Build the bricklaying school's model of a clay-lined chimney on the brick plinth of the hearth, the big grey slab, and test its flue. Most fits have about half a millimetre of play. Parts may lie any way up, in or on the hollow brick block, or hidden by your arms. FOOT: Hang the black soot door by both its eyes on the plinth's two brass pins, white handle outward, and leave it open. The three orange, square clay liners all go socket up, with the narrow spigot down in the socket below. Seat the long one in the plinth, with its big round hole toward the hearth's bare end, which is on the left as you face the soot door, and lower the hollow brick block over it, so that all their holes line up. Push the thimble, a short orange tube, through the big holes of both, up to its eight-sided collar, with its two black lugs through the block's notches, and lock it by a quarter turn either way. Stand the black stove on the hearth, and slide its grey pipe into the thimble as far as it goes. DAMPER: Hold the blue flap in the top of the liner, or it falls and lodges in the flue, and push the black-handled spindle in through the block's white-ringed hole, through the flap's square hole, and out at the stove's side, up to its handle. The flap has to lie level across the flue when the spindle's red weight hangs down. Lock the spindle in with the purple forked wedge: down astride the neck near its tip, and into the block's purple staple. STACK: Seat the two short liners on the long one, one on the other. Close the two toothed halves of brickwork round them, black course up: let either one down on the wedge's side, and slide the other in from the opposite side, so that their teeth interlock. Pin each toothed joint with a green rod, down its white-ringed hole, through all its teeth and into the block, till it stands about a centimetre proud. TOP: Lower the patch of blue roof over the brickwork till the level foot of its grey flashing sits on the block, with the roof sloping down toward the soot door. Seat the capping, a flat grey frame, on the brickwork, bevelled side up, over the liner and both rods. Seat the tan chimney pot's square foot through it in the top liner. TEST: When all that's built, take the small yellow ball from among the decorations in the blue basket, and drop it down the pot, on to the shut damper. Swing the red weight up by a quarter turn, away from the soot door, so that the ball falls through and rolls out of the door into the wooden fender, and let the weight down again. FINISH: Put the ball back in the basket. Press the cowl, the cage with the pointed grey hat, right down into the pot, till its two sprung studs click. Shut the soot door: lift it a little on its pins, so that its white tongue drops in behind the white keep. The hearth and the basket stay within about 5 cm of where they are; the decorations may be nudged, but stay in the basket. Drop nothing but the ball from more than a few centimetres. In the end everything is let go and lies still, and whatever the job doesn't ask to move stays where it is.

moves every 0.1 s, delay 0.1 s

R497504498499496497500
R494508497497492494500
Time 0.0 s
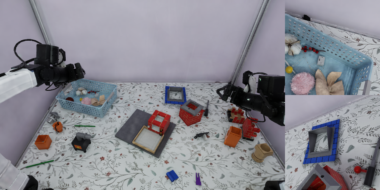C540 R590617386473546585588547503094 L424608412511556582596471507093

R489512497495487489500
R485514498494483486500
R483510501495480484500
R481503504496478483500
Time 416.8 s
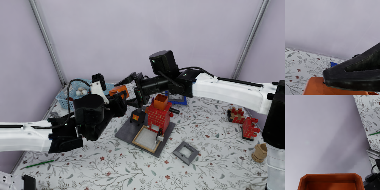C540 R478597365407536510530588464059 L481597365530508595588459476048

R501501499500500500487
R501501499500500500487
R501501500500500500488
L500500501500500500514
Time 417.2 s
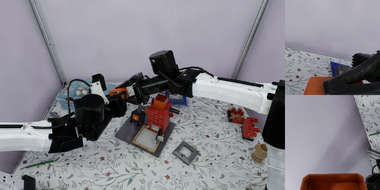C540 R478597365407536510530588464048 L481597365530508595588459476048

L500501500500500500514
L500501500500500500513
hold
L496502498500498501500
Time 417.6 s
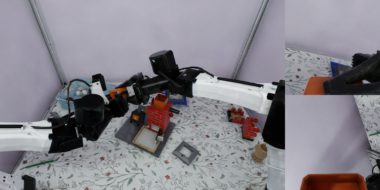C540 R478597365407536510530588464048 L481597365530508595588459476061

L492503495500496502500
L489503487499496502500
L485503480499496502500
L483500475500497501500
L482496474500498500500
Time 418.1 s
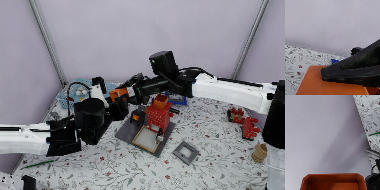C540 R478598365407536510531588464048 L481598361530509595589460476061

L486496479500498500500
L490498484500499500500
R503500500503499498490 L491502492
R505500501507498497490 L492504497500498502500
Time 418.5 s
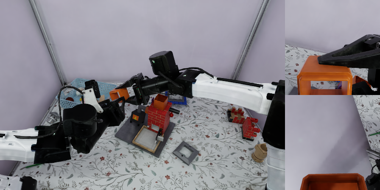C540 R478598365407536510531588464048 L479595354532507595587458474061

R509498504512497495490 L492503499500497502500
R513496505516497494490 L492502500500497502500
R517491507520497493490 L492502500
R520483509523497493490 L493502499
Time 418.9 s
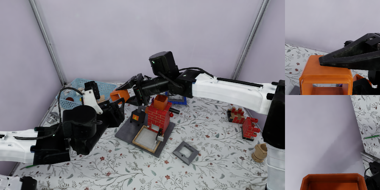C540 R479599365408538510534590473048 L479596354531507595587458475061

R523476510526497494490 L494502499
R524470509528496495490 L496501499
R524466509530495496490 L498501500
R524467509531495495490
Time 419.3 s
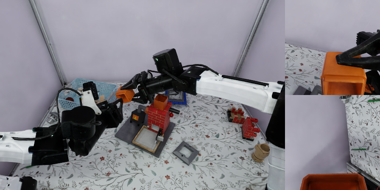C540 R483598368410541515541591492048 L477596353529508595588460476061

R525470510531495495490
R525474511531495494490
R526477511531495494490
R527481510531496494490
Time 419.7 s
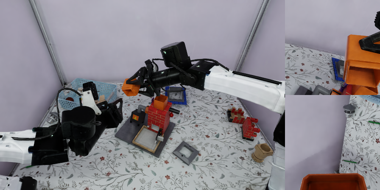C540 R489592371411540521543588518048 L477596354529508595589460476061

R527487510531496493490
R526491510531496493490
R524490512532496494490
R523490512533496494490
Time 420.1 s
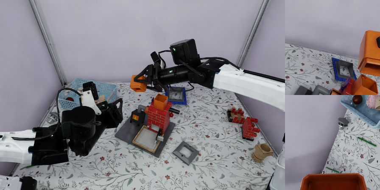C540 R496591374412539527548578541048 L477596354529508595589460476061

R523489512533496495490
R522489512534496495490
R521490511532496496490
R518490510529496497490
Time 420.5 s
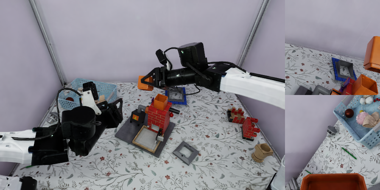C540 R503593377413537533550561561048 L477596354529508595589460476061

R515490508525497497490
R510487506519497499490
R508487504516498499490
R508488503514498499490
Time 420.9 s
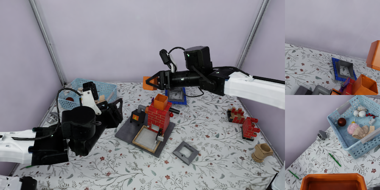C540 R507594379413533537550547573048 L477596354529508595589460476061

R510492503514498499490
R511493504514498499490
R510493504513499499490
R507490502511499500490
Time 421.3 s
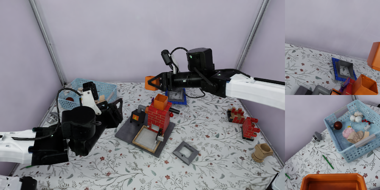C540 R509595380414532539550539577048 L477596354529508595589460476061

R504488500508499501490
R503487500506499501490
R503488500505499501490
R503489499505499501490
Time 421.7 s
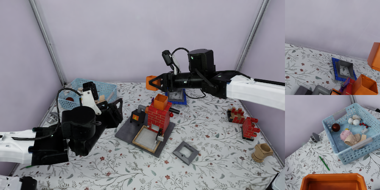C540 R509596380414531540550536579048 L477596354529508595589460476061

R503489500504499501490
R503489499504499501490
R502493499
R500496499
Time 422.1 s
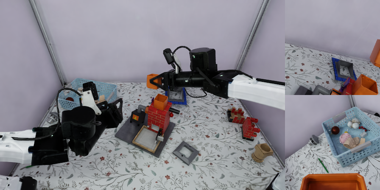C540 R510593380414529541549533580048 L477596354529508595589460476061

hold
hold
hold
R504505503505500499490
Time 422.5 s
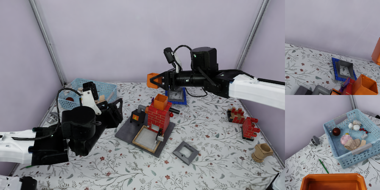C540 R510593380413528541548532581048 L477596354529508595589460476061

R509509505510499497490
R513514506515499496490
R515515507517498495490
R514513506517498496490
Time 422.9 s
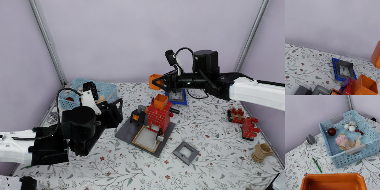C540 R513596382414527542549525584048 L477596354529508595589460476061

R512511505517498497490
R510514504513499498490
R508516503510499498490
R505517502506500499490
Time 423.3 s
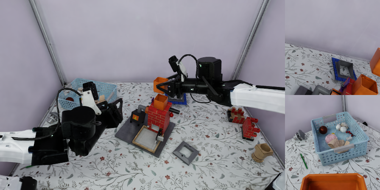C540 R517602383414525545548512587048 L477596354529508595589460476061

R503519501503500499490
R501518500
R501516500499500499490
R500513501
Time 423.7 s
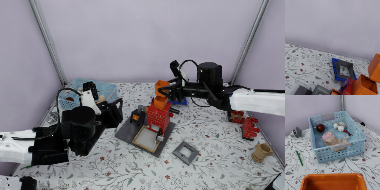C540 R519605383414524545548508587048 L477596354529508595589460476061

R500511501
R500512501
R500512501497500498490
R500512501497500498490
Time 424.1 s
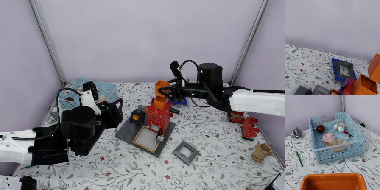C540 R519605383414523545548507588048 L477596354529508595588460476061

R500513501497500498490
R500512501497501498490
R500512501497500498490
R500511501497500498490
R500510501
R500507501
R500504500
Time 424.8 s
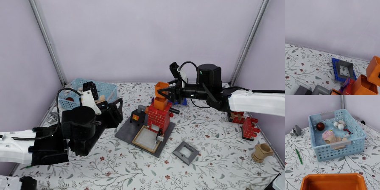C540 R519607383414524545548508587048 L477596354529508595589460476061

R500503500
hold
L505497501501502495500
L511494503501504490500
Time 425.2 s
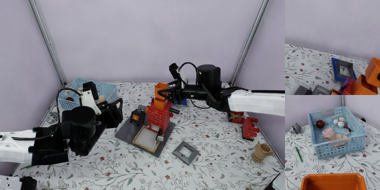C540 R519608383414526545548508587048 L477596354529508595588460476061

L521500506502505486500
L529506509502506485500
L532517513502506487500
L532520514501506488500
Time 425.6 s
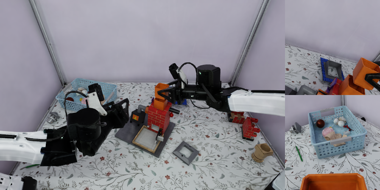C540 R519609383414526545548509587048 L484599355534504594584453472061

L528517513501505488500
L526517513501505489500
L525519513501504491500
L525521514501503493500
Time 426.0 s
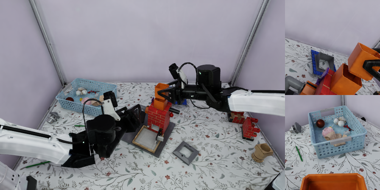C540 R519609383414526545548509587048 L493609359538504592580448469061

L519513511501503494500
L516508510501502494500
L513499509501501493500
L513499510501501494500
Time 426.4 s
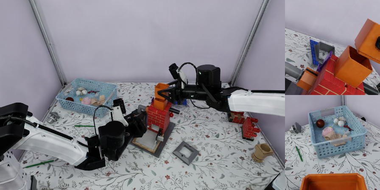C540 R519609383414526545548509587048 L499620361541505591579449468061

L513501509501501495500
L511499509501500496500
L509496508501500495500
L508494507501500496500
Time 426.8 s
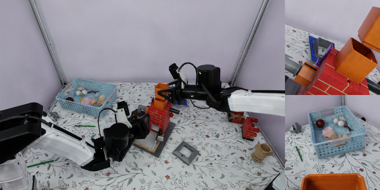C540 R519609383414526545548509587048 L501624363542506591579448467061

L506494507501499496500
L506495507501499497500
L506496508
L505497508500499498500
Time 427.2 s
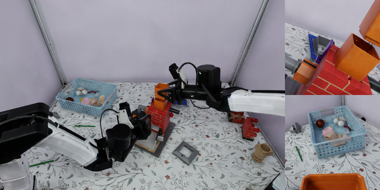C540 R519609383414526545548509587048 L503626363542507591579449467061

L504494507501499497500
L503491506501499497500
L503490505501499497500
L503490505501499497500
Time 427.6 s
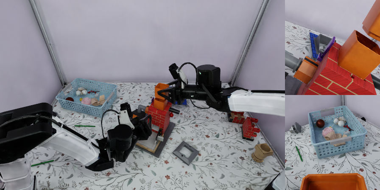C540 R519609383414526545548509587048 L503627364541507591580449468061

L503490505501499497500
L503490505501499497500
L502492504
L500496503
L500499502
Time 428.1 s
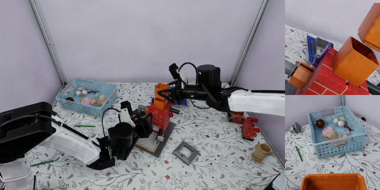C540 R519609383414526545548509587048 L504625365541505591579447468061

hold
hold
hold
hold
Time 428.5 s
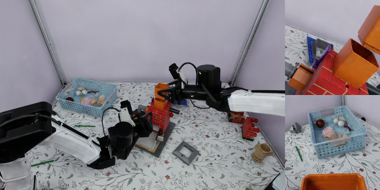C540 R519609383414526545548509587048 L504625365541505591578447468061

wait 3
R499503499500501501490
R498508498
R498512498
R499518498
R501522498497502499490
R502522498496502498490
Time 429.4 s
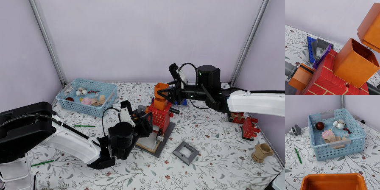C540 R518609384414524545548508587048 L504625365541505591578447468061

R503516501497502499490
R504513504498502499490
R504512505498502499490
R502511504
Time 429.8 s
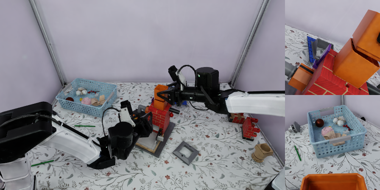C540 R518612384414525545548508587048 L504625365541505591578447468061

R502508504
R502507503
R502507502500502500490
R502508501
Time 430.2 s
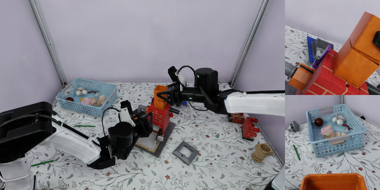C540 R518612384414525545548508587048 L504625365541505591578447468061

R502508500502502500490
R502508499503502500490
R502508498503501501490
R502508498503501500490
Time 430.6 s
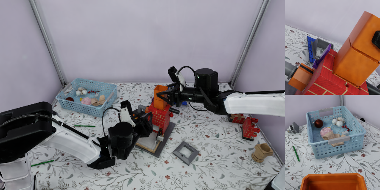C540 R518613385414524545548507587048 L504625365541505591578447468061

R501508497504501500490
R501508496505501500490
R501509495505501501490
R501508495505501501490
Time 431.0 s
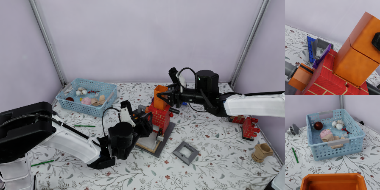C540 R518613384414521546548505588048 L504625365541505591578447468061

R501508495504501501490
R500509496503501500490
R500508497
R500508497
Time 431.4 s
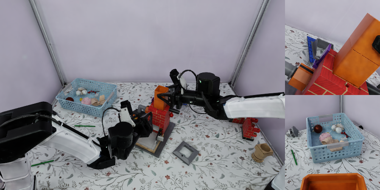C540 R518613384413518546548502588048 L504625365541505591578447468061

R500508497
R500508497
R500509497
R501508497
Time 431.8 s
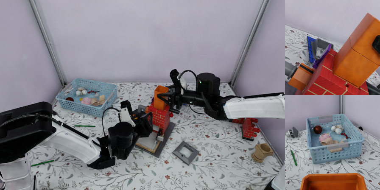C540 R518613384413517547548501588048 L504625365541505591578447468061

R500508498
R500508498
R500507498498501498490
R500507498498501498490
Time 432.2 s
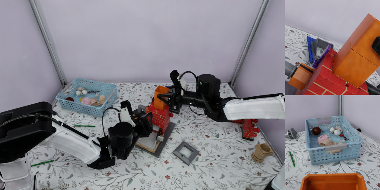C540 R518613384414516548548500588048 L504625365541505591578447468061

R500507498497501498490
R501507498497500498490
R501507499497500498490
R501507499497500498490
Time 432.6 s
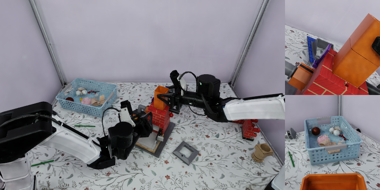C540 R518613384414516548549500587048 L504625365541505591578447468061

R500507498497500498490
R501507499497500498490
R501507499497500498490
R501505499498500499517 L503496498502504504500
R500502500499500500517 L506493497504508508500
R500501500500500500514 L506479498509512511500
R500492502503500502500 L505466499513515514500
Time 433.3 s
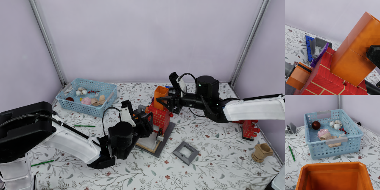C540 R519617383415520548549502587063 L505625365544506590579449465061

R502487501504499503500 L501451501517516512500
R504487500504498503500 L499443500519517511500
R505485499504498504500 L499453498517515509500
R511482495505497504500 L498459498519516510500
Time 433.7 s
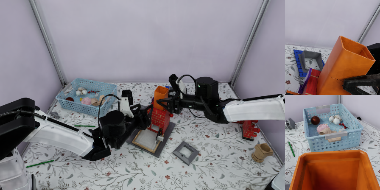C540 R519619382415523548550503587063 L505613367554498584577461450061

R516477490505497505500 L498461498520517511500
R524476485505496503500 L495462500523518512500
R530472483505496502500 L492461499525519511500
R531474486503495499500 L493467496527520511500
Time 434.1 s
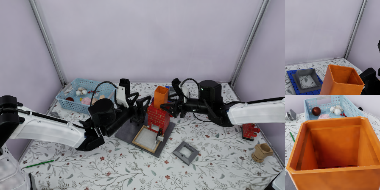C540 R524622379416527547550504587063 L502603371564490576573477436061

R531480487501494496500 L494474495528520511500
R529485493499493493506 L494482494528520511500
R529486497498493490506 L494488493529520511500
R528483502499493489507 L494497493529519512500
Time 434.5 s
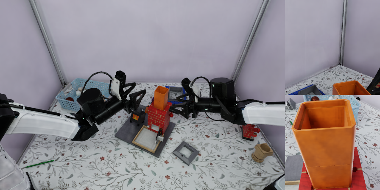C540 R534622376418536545549504587067 L499597375576483563564499423061

R527477505501493489500 L494508494528519513500
R527478504501492488506 L495518495527519514500
R528482503500492487500 L494523496526519514500
R529486504499492485506 L494525496526518514500
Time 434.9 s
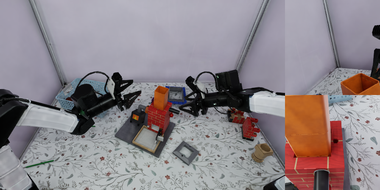C540 R544622378424551540548502588074 L495601378586480547551524417061

R530493505497492484500 L494525497527518513500
R532501507494493482506 L494525499527518512500
R535505508493494481500 L493525502526517512500
R538505510494495479506 L492524504522514510500
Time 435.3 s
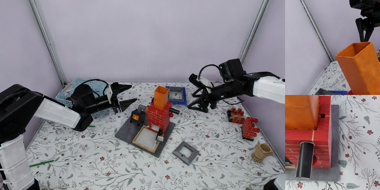C540 R553622380433566533543499590081 L492611381594485531534545417061

R540504511494495479500 L493521505518512509500
R540504513494495478506 L495514503513508506500
R541505514494495478500 L496509503509505504500
R542506514494496477506 L498505499506503502500
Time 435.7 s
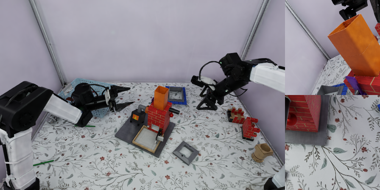C540 R564626383449583523538498592087 L489618385597489521523559422061

R543507513494496477500 L500503499504502501500
R543507514494497477500 L500503498502502501500
R543507515493497477500
R544508516493497477500
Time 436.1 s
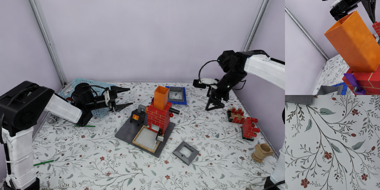C540 R575631387470595513533497594091 L488619385598490518521560423061

R545509516493497477500
R546510515493498477500
R546509515493498476500
R546509516493498476500
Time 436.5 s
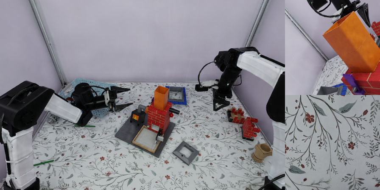C540 R586636391494600504528498596091 L488619385598490517520561424061

R546510516493498476500
R547511517494498476500
R548512518495498476500
R543512520497499481500
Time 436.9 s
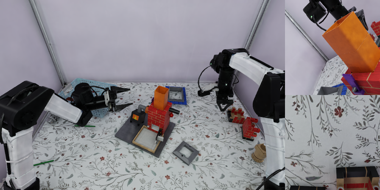C540 R597642396518598495524500597091 L488619385598490517520562424061

R536512521500500486500
R530509520502501490500
R522504516503501493500
R517503515504501496500
